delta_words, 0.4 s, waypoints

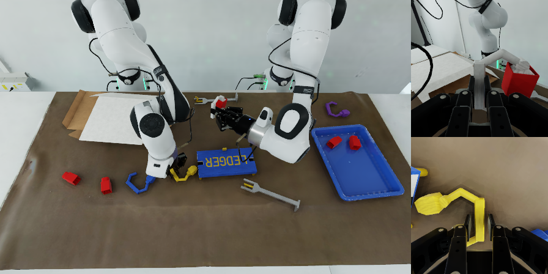R -105 858 433, 9 99 7, -84 12 -53, 28. L 51 678 601, -77 12 63, 64 13 76, 14. Camera 876, 2 82 58, 100 -2 0

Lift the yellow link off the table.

R left 2 down 2 away 2 tipnear 1 close 1 L tipaway 0 close 14
